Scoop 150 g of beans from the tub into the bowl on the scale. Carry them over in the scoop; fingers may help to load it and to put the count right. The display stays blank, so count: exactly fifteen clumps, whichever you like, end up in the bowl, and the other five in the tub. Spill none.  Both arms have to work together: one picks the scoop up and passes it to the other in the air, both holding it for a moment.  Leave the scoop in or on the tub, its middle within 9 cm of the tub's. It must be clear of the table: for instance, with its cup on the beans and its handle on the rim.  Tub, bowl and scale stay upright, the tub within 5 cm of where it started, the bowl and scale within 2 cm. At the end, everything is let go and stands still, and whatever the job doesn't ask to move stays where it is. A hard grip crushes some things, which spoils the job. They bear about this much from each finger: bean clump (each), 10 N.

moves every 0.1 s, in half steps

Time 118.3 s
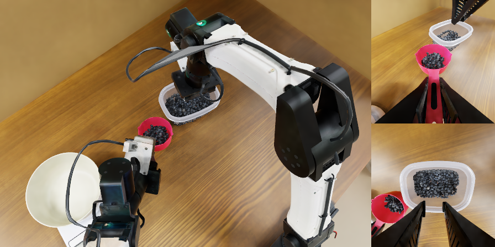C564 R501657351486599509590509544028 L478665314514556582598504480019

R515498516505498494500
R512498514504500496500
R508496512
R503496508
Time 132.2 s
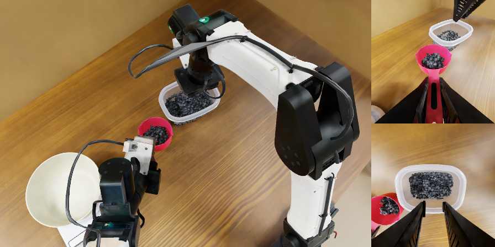C564 R503657353488599511590506544028 L478665314514556582598504480019

hold
hold
R474518517505498510500
R449536532507498520500
R443562527501496520500
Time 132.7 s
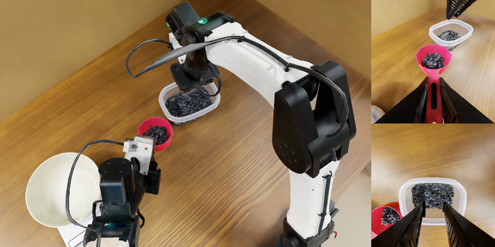C564 R499658359482597519589508545028 L478665314514556582598504480019

R447582508491496516500
R468586487483496506500
R487586472479498500500
R497576465479498497500
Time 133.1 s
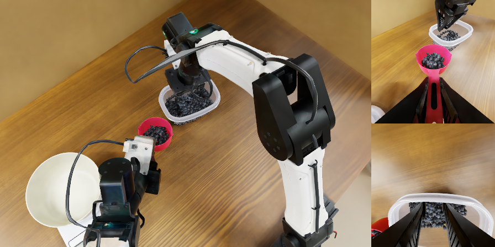C564 R495669362480597516588511545028 L478665314514556582598504480019

R500570465479498497500
R501560466480500495500
R501554466481500497500
R501538466486500498500
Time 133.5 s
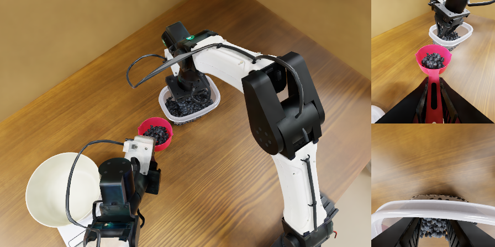C564 R495676361482598510589512545028 L478665314514556582598504480019

R503524464486500498500
R501520466487500499500
R503520467487500499500
R501520469487500499500
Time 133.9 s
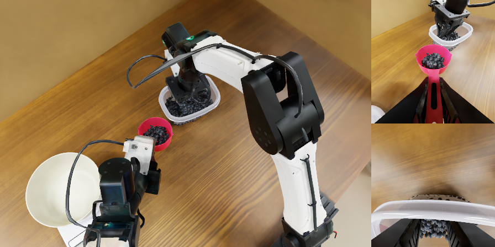C564 R495676361482598510589511545028 L478665314514556582598504480019

R500520467487500499500
R500520467487500499500
R500520470489500501500
R500518473490500499500
R499514477493500499500
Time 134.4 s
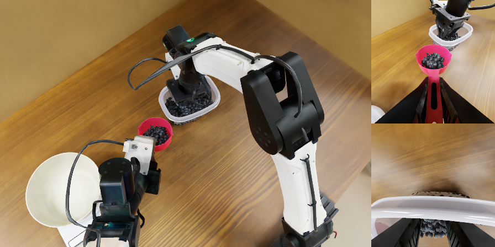C564 R496678358482598506589513545028 L478665314514556582598504480019

R499508486
R498506490
R500502497
hold
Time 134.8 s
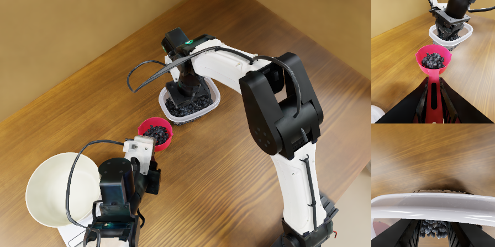C564 R495679357482598505589514544028 L478665314514556582598504480019

hold
R500502500500500500491
R500502500500500500491
R500502500500500500495
R501500501
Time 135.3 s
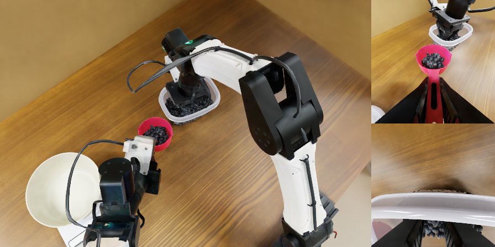C564 R495679357482598505589514544019 L478665314514556582598504480019

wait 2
R497476506506500503500
R495452512510500507500
R492416512516500509500
R491378510523498513500
R495358485522496506500
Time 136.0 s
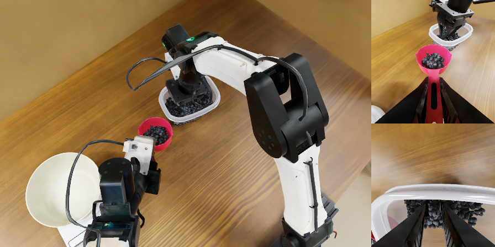C564 R495672356481598507588514545019 L478665314514556582598504480019

R502358456517494496500
R505400450509494487500
R508436464508496485500
R507456493511500491500
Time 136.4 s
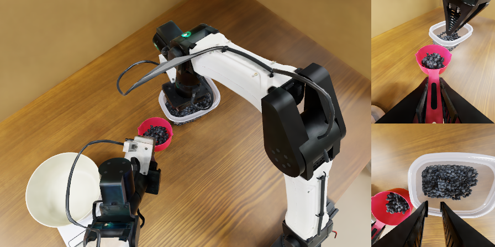C564 R496662345488599503587509549019 L478665314514556582598504480019

R505456513514502499500
R502456518514502502500
R501456517514502502500
R499456518513502504500
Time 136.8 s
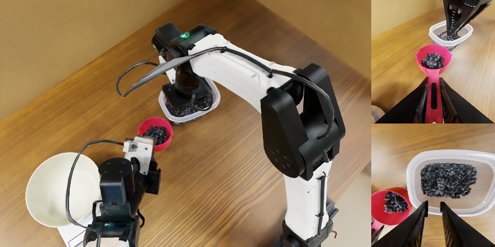C564 R497662345490599503587507549019 L478665314514556582598504480019

R499456518514502505500
R497458519514502505500
R498464514510502504500
R498480511506500503500
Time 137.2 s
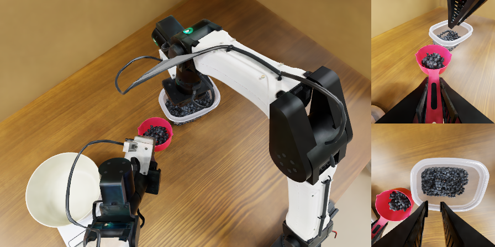C564 R497658346488599508587506549019 L478665314514556582598504480019

R497494506
hold
hold
R507502507500502500509
R513502512500502500509
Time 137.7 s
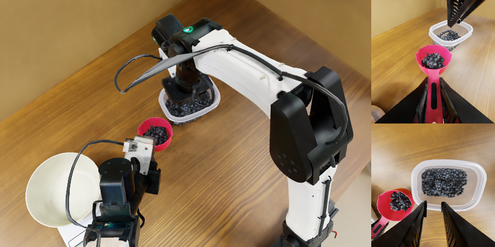C564 R496657347488599509587506549023 L478665314514556582598504480019

R528500526501506499505
R543500539503508500500
R543502539503506500500
R535504530501502499500
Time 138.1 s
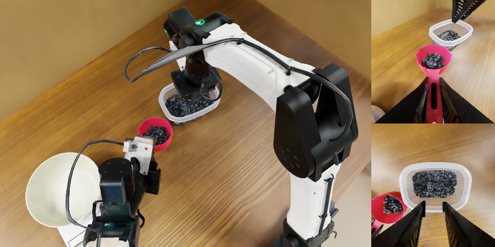C564 R501657351488599510590506544028 L478665314514556582598504480019

R516504518
R505504510
R503504506
R503506506
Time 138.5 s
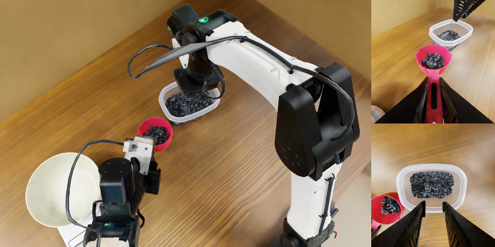C564 R503656352489599511590506544028 L478665314514556582598504480019

R503506506
R503506506
R504508504
R503508503
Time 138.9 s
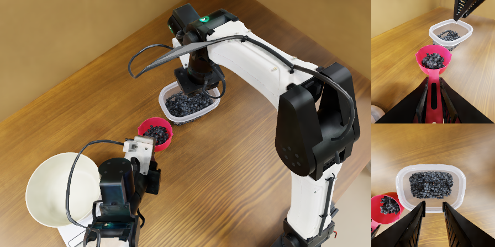C564 R503656353489599511589505545028 L478665314514556582598504480019

R501508501
R500508500
R500508500
R500506500
R500506500
R500506500
R500506500
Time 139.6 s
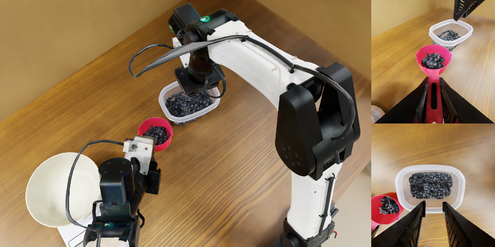C564 R503656353488599511589505545028 L478665314514556582598504480019

R499506499
R499504499
hold
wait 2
R476516508500482497500
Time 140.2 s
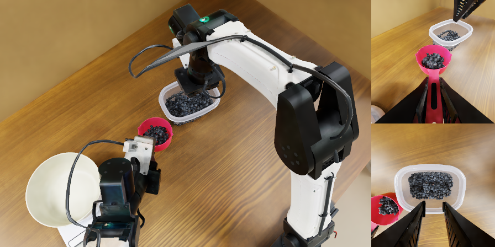C564 R503657354489599511589505546028 L478665314514556582598504480019

R455532516498462493500
R448558515494452489500
R446572502491448486500
R465572487487460488500
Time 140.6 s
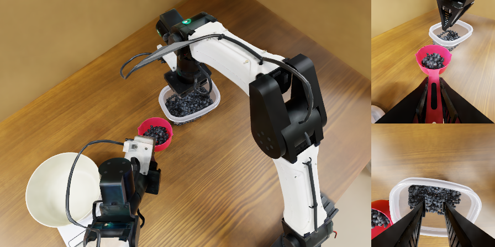C564 R497667357492599506579503561028 L478665314514556582598504480019

R484566482485474489500
R496554480487486491500
R498546482488492492500
R498534482491494495500
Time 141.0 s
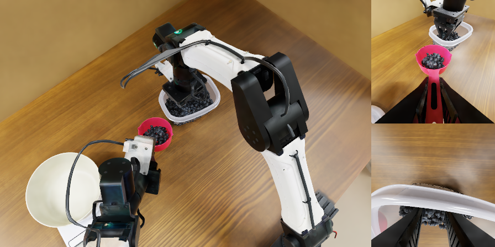C564 R497677356496600499575503566028 L478665314514556582598504480019

R496528483493496496500
R499518480493496496500
R502514477491496495500
R502508480493496496500
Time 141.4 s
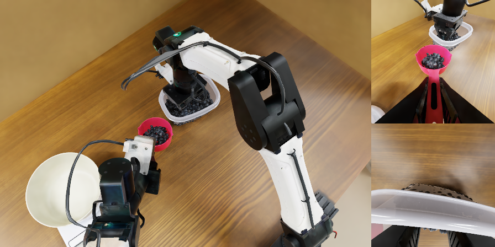C564 R497679355498600497575503566028 L478665314514556582598504480019

R499506483494496497500
R498506485494496497500
R498504485496496499500
R497504486
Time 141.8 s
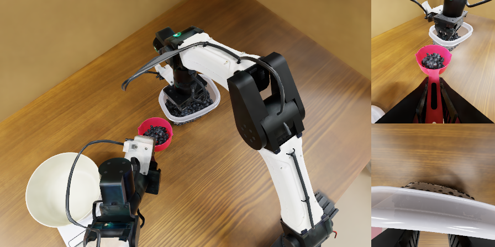C564 R498679355498600496575504567028 L478665314514556582598504480019

R495504487
R497504489
R498504490
R501504493
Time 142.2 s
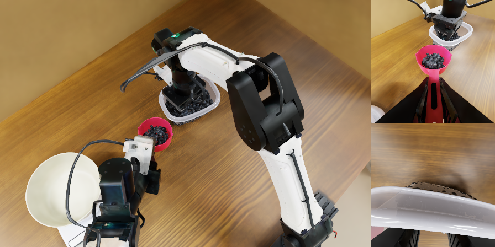C564 R497679354499600496574504568028 L478665314514556582598504480019

R503502494
R503502494
R503504494
R504504496
R503502497
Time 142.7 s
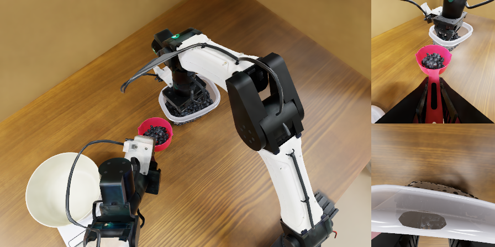C564 R497679353499600496574504568028 L478665314514556582598504480019

hold
hold
R500498500500500500491
R500498500500500500491
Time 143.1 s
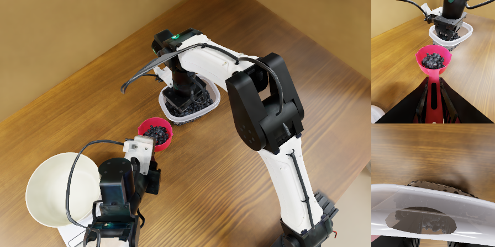C564 R497680353499600495574504568022 L478665314514556582598504480019

R500498500500500500495
hold
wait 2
R495474506506500503500
R492450512510500507500
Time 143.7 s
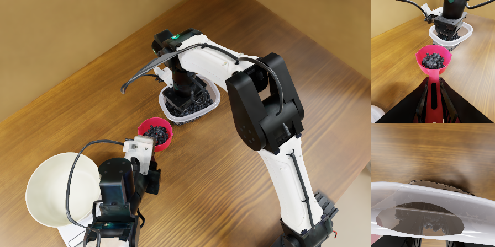C564 R498680353500600495574504568020 L478665314514556582598504480019

R488414513518504513500
R484376518528506520500
R487360496528522523500
R494368471524538522500
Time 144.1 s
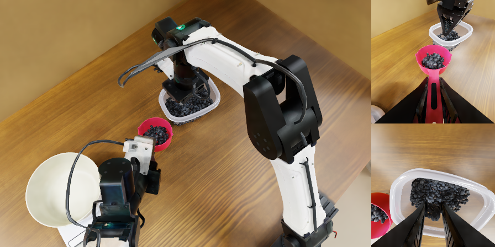C564 R497668353494600502574503567020 L478665314514556582598504480019

R498416460512542516500
R501456466505542513500
R501480484502530507500
R501486496503522506500
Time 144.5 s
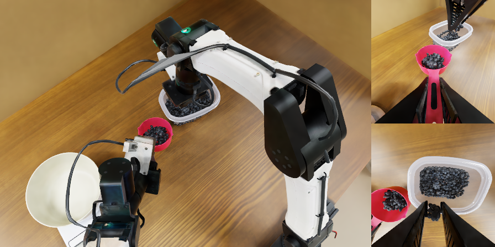C564 R497660346491599506585505553020 L478665314514556582598504480019

R496478504506514505500
R496478504506510505500
R495476506507506507500
R496476507507506507500
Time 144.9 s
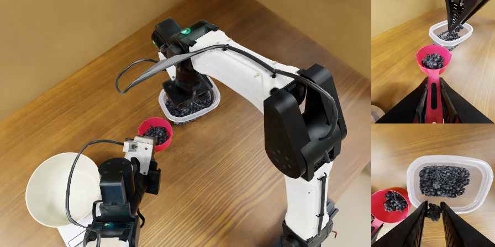C564 R497660346491599506586505550020 L478665314514556582598504480019

R496478507506504505500
R497484506504502504500
R499492504
R499496504
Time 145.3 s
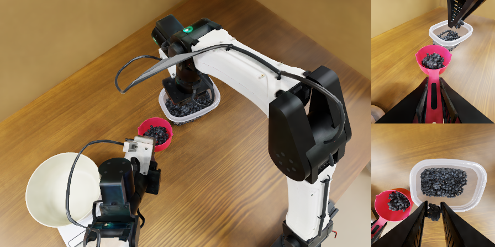C564 R497658347489599509587506549020 L478665314514556582598504480019

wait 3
R487496491499498501500
R474494479497496506500
R441492449492488512500
R416488423488482516500
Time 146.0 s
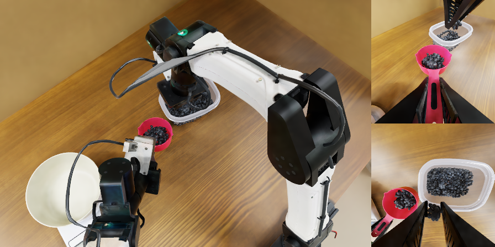C564 R494657344487599508586507551020 L478665314514556582598504480019

R406500404480480516500
R409512398475480515500
R440530429476488508500
R470546459479494500500
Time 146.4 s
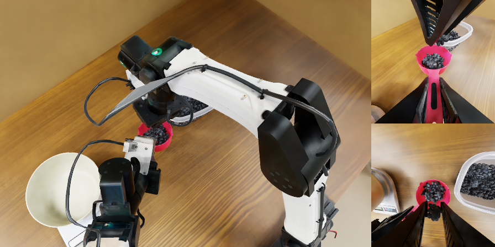C564 R479656329478597498578519560020 L478665314514556582598504480019

R491548483484498494508
R497546492487500494508
R498534493490500493500
R497528494491500495500
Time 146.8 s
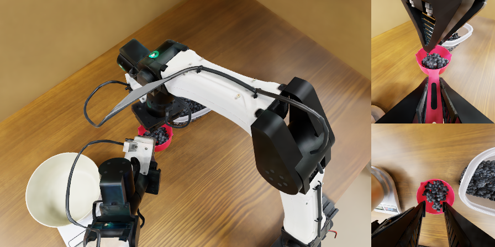C564 R479658328479598495578520560027 L478665314514556582598504480019

R498528496493500496500
R498528496493500496500
R501490499499502501500
R503448503505504510500
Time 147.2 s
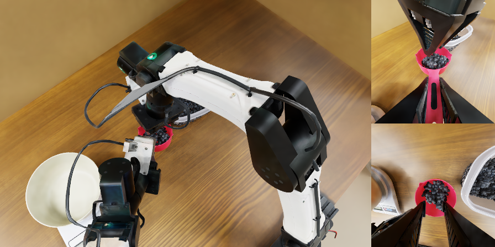C564 R479660328480598493578521559027 L478665314514556582598504480019

R509444514510504509500
R515444528513506509500
R538450554517512505500
R560458579521516500500
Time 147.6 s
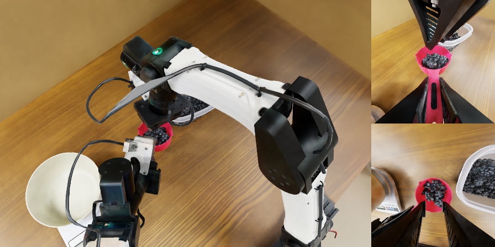C564 R480657329478597494579521558027 L478665314514556582598504480019

R584470595524520495500
R594476602525518490500
R598486595523516486500
R599494588520514484500
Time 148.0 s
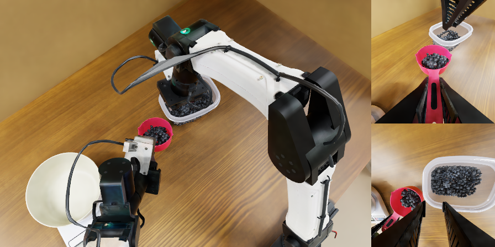C564 R492657343481598503586515548027 L478665314514556582598504480019

R578496569516510485500
R560498552512506487500
R537498534511500491500
R521496522510498492500
